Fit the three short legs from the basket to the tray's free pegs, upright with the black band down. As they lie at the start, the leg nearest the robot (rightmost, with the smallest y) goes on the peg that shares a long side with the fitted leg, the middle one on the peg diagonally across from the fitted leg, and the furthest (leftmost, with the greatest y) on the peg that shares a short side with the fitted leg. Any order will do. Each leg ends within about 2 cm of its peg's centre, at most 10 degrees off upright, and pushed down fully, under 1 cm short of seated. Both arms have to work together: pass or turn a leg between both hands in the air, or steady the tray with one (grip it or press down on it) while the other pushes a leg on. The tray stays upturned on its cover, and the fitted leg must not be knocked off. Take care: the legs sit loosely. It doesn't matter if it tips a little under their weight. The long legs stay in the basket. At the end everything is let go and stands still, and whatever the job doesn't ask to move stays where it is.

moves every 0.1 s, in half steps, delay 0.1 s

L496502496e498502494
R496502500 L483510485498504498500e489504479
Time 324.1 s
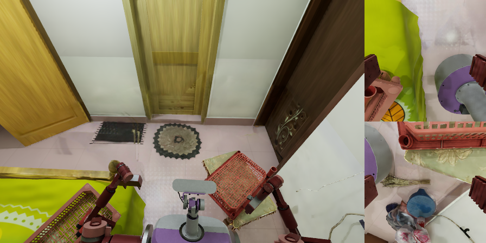C546 R617798346500600499579501561092e666772290 L417795376502600502600498493093e375778317

R496502500 L468520474496508496500e480508459
L452530463494512494500e473510441
L439534451492514494500e466508426
L428534440492516494500e461504414
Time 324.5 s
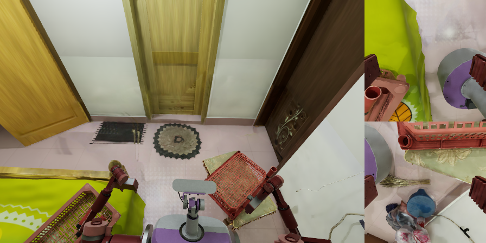C546 R617798346500600499579501561092e666771290 L410800370506600499599494485093e371779308

L418532433494518494500e456500400
L412530427496520496500e454492395
L403524423496522498500e454482391
L403516423496522498500e454474395
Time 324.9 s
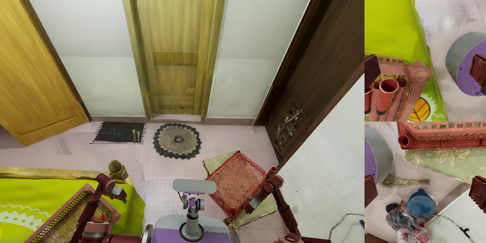C546 R617798346500600499579501561092e666771290 L393806357509599494595489470093e362778288

L403508423498522500500e456466396
L406498427500524502500e458458404
L412492433500522504500e463454414
L420486439498522506500e468454426
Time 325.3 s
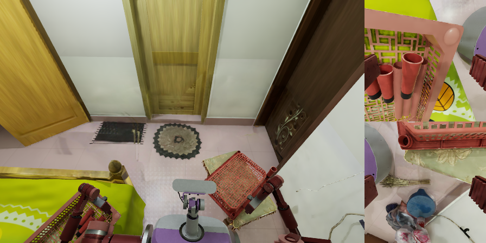C546 R617798346500600499579501561092e666771290 L373807342508599493587489452093e353771267

L429484448498520506500e470454440
L444484459498516506500e477460451
L458486470498512504500e484470465
L477492481500508502500e491482479
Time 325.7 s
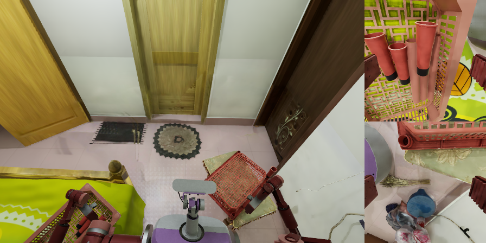C546 R617798346500600499579501561092e666771290 L360804333504600492580492440093e348763256

L489496491e497492490
L498500496
hold
L498498496
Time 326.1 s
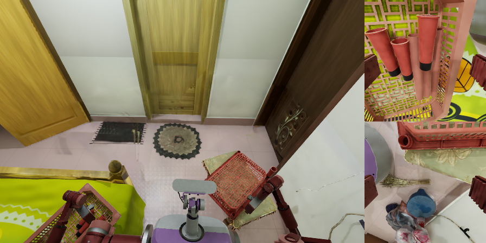C546 R617798346500600499579501561092e666771290 L358803331503600493578493438093e347761253

L498498496
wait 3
L500512498500500498500e506504492
L500546496505502490500e524512467
L495582486511506481500e546520435
L488598469511504483500e559518420
L484590459509502489500e556510425
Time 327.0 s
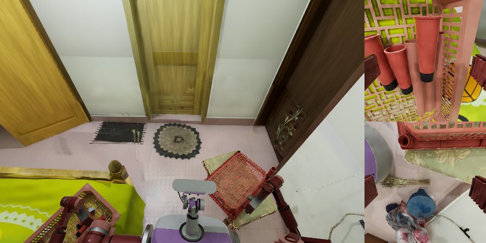C546 R617798346500600499579501561092e666771290 L357814330511599499575491434093e353764245

L486560467506500494500e537504450
L493524484e515500481
L500506496
hold
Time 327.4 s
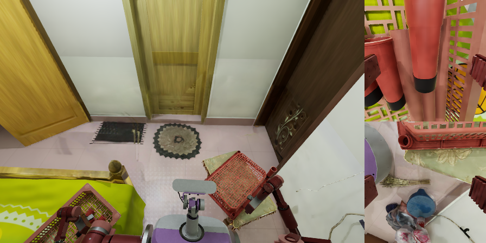C546 R617798346500600499579501561092e666771290 L355825324516599501575489434093e360765235

hold
hold
L500504500500500500460
L500510500500502500460
L502516500500502500480
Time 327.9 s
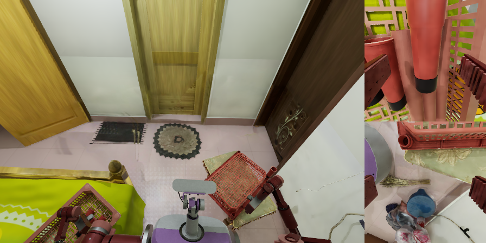C546 R617798346500600499579501561092e666771290 L355825324515599502575490434070e360765235

L502518500
L502520500
L504520500
L504518500
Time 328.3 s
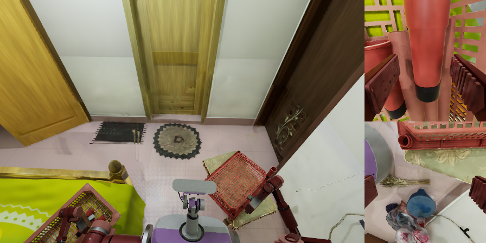C546 R617798346500600499579501561092e666771290 L355829325515599502574490433051e361766235

L504516498
L502512500500500500494
L502510500500500500493
L500506500500500500460
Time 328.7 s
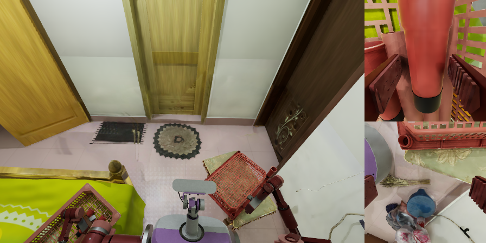C546 R617798346500600499579501561092e666771290 L356832325515599502574490433046e363766235

L500502500498500500460
L500500500498500500466
L500500500500500500466
L500500498500500500466
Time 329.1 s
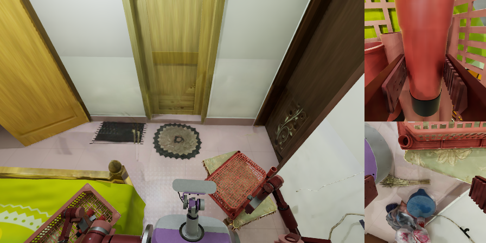C546 R617798346500600499579501561092e666771290 L356833325515599502574490433035e362766235

L500488500
L498474500
L498454504
L503436510
L515428525498502498490
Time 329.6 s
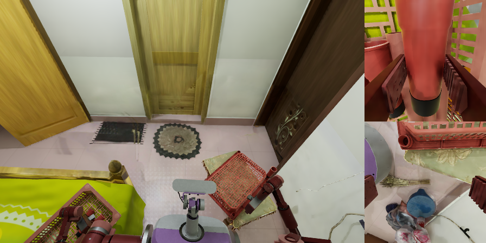C546 R617798346500600499579501561092e666771290 L356826325515599501574489434035e360765237

L524426541496504496490
L531426550496506496490
L535424556496506498490
L518456533
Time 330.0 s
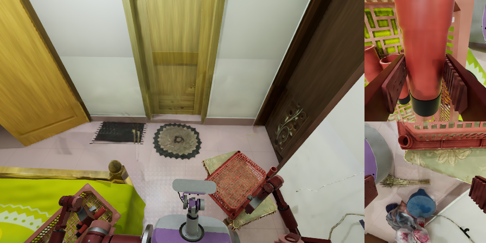C546 R617798346500600499579501561092e666771290 L362810333518598497572485432035e352765248

L503488514
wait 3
R500500498e502500496
R504504494500500504500e511496479
R511510487501498510500e521492455
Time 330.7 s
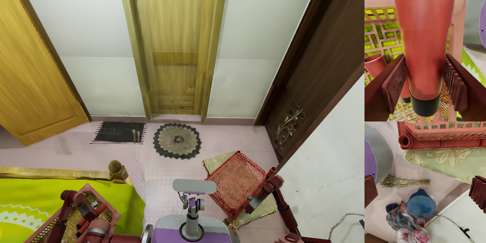C546 R617798346499600499579501561092e667771288 L364806337518598497571485431035e349764254

R517514481503498514500e532484430
R521512475505498516500e541472415
R526506472507498518500e547460405
R530496472509498518500e550444397
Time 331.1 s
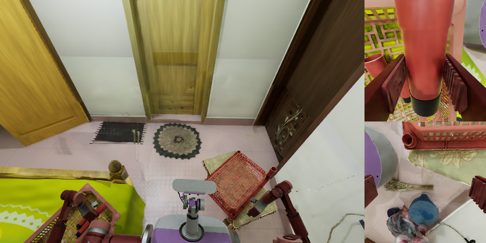C546 R620800343488599502577508563092e674766274 L364806337518598497571485431035e349764254

R533486474511496517500e552424397
R533476478513494515500e554402401
R525460489517492513500e553386417
R516446499519490513500e550370431
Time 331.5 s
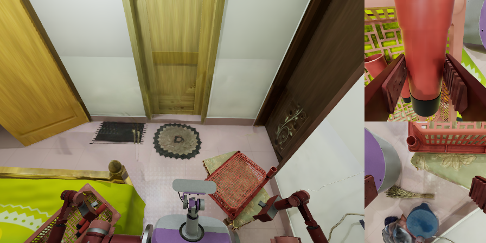C546 R626795339475596512573511568092e685748254 L363806337518598497571485431035e349764254

R503434510519486511500e545356455
R485428521521482511500e541350480
R464424532523480511500e532350504
R442426539521478513500e526354533
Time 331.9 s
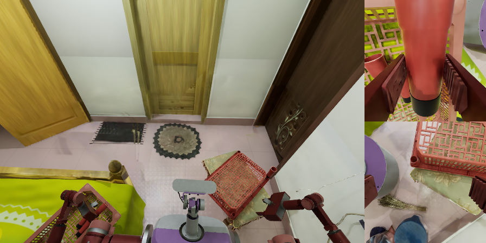C546 R624780343464590524563504577092e694719246 L364806337518598497571485431035e349764254

R420430543517476515500e520366561
R400436544517476515500e513380581
R388442545517476517500e503398592
R382450539513478519500e496422600
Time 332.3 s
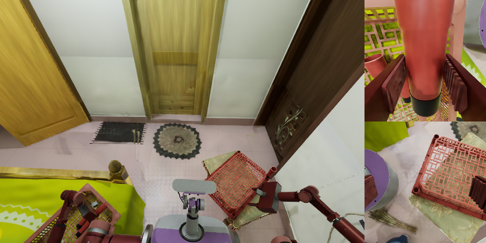C546 R608766352451582529550499587092e697694255 L364806337518598497571485431035e349764254

R381458529509482521500e492444601
R389468520507484520500e487462595
R403472518505486518500e487476585
R416480511503490516500e488486571
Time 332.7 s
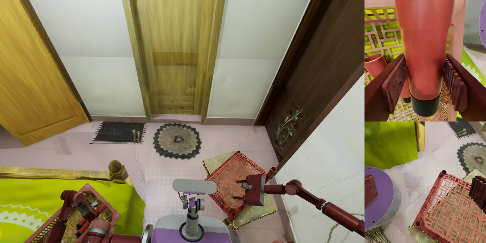C546 R583756359435571528537498593092e696681276 L364806337518598497571485431035e349764254

R440486505501494512500e491492551
R466492500500496506500e494498528
R488498501e499500510
hold
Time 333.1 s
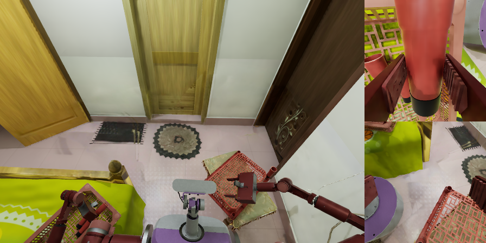C546 R570753360427564525532499595092e693679287 L364806337518598497571485431035e349764254

hold
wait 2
R498502502502498500500e498502504
R495504512504494496500e495498522
R487506523507486490500e487496547
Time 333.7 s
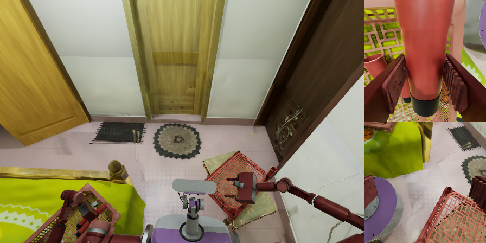C546 R569753361427564524530498595092e693679289 L363806337518598497571485431035e349764254

R478508533511478485500e478496569
R464512542513472485500e469500590
R447512551517468485500e458510607
R425510554517464485500e447524619
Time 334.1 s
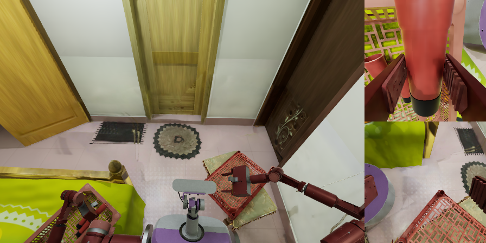C546 R565754368430569519516489598092e689678301 L363806337518598497571485431035e349764254

R401504556519460489500e431538628
R381504551520460493500e419556629
R358496544518460499500e403574628
R344492537514460505500e389594619
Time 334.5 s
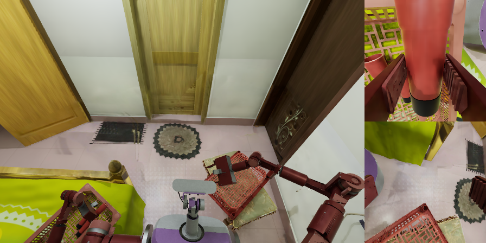C546 R541755382432573509483472594092e672689331 L363806337518598497571485431035e349764254

R333486528511464511500e378608603
R331480518507468516500e369620584
R332472512505474520500e361624562
R346472501499480524500e360626538
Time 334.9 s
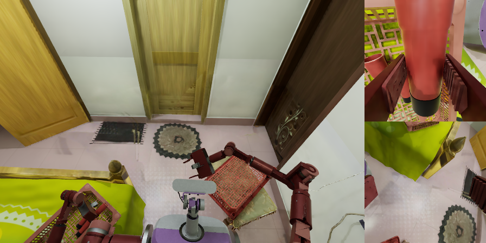C546 R506751388425566497463461584092e645712351 L363806337518598497571485431035e349764254

R357470494492482527500e359622518
R376472497488486527500e360612500
R391480492483490525500e367602484
R409480489481492523500e378586473
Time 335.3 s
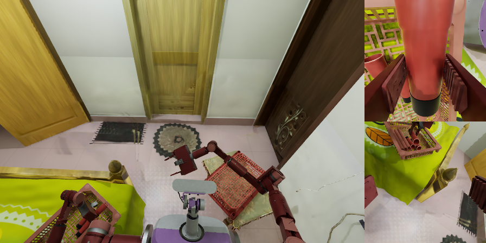C546 R478745388415550484461459582092e616736355 L364806337518598497571485431035e349764254

R427488490481494521500e392572468
R439492490481496519500e408558465
R455498491485496515500e428540470
R469498492489496511500e449528477
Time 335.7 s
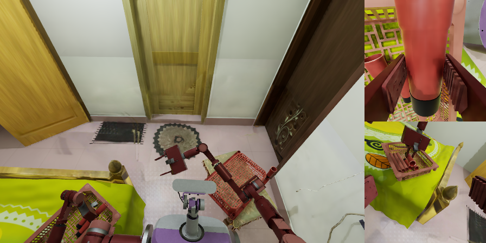C546 R464743387410535475463464586092e595750349 L364806337518598497571485431035e349764254

R484500493492498506500e471516486
R494500496e492506494
hold
hold
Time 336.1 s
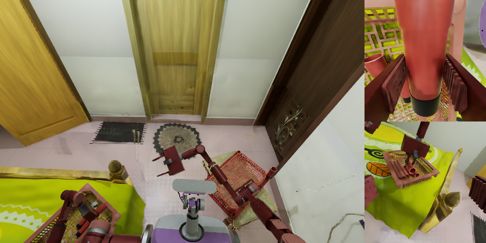C546 R461743386409530472463467587092e589754346 L364806337518598497571485431035e349765255

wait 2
L521498521506504494490e503506512
L581490577521516483490e511526543
L654468639540530470490e523544581
L717430676556540457490e535554612
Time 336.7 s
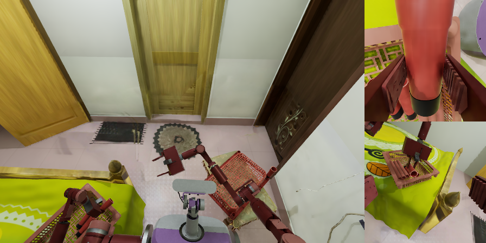C546 R461743386409530472463467587092e589754346 L376805348527596505564487424035e351768262

L751384676561546452490e542548636
L757348647561546454490e543534646
L735334609558544459490e542518640
L684354563544536467490e535504614
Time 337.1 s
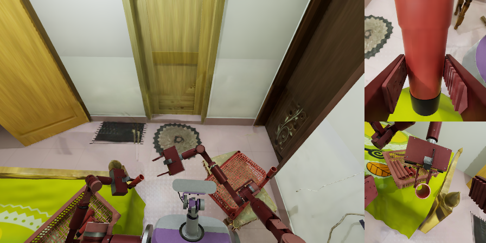C546 R461743386409530472463467587092e589754346 L428779382562573529533509406035e359776288

L610406530525520483490e522498571
L541462510510508493490e510498527
L508492502
hold
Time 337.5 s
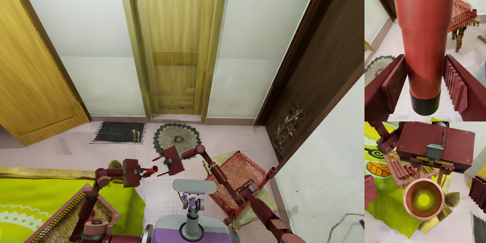C546 R461743386409530472463467587092e589754346 L449762387575559530522521405035e363777302

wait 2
L508484498
L516470495
L528458496
L538450498
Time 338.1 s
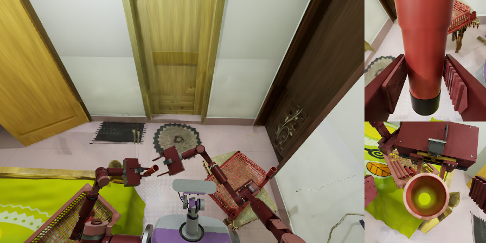C546 R461743386409530472463467587092e589754346 L450759387575559530522521405035e363776304

L530462500
L520474501
L508486502
L502496500
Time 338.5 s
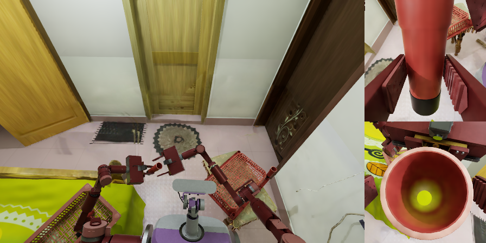C546 R461743386409530472463467587092e589754346 L456751387575559530522521405035e365774313

hold
hold
R500500500500500500460
R500500500500500500460
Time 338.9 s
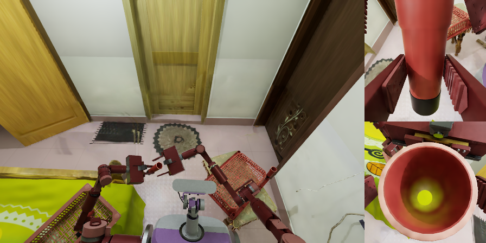C546 R461743386409530472463467587081e589754346 L456751387575559530522521405035e365774314

R500500500500500500460
R500500500500500500460
R500500500500500500462
R500500500500500500462
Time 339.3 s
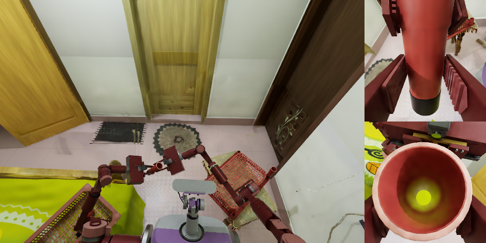C546 R461743386409530473463467587038e589754346 L456751386575559530521522405035e365774314

R500500500500500500462
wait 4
L500500500500500500528
L500500500500500500528
L500500500500500500520
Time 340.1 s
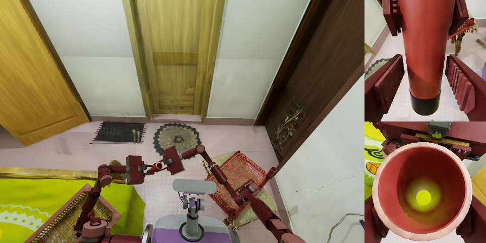C546 R461743386409530473463467587038e589754346 L456751387575559530522521405052e365774314

hold
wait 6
R512512501502500498490e510502499
R546542503508496492490e534510498
R590578505513492485490e566516496
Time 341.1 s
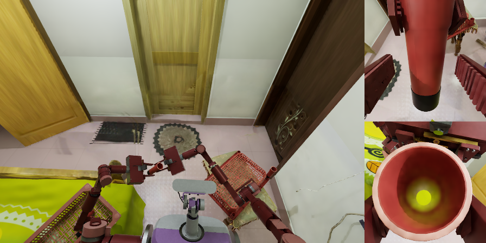C546 R463745386409532472462466586038e592754346 L456751387575559530522521405062e365774314

R634614498519488479490e598522490
R674638490520484471490e623524483
R707648476520480465490e641518472
R736652460518476463490e654510459
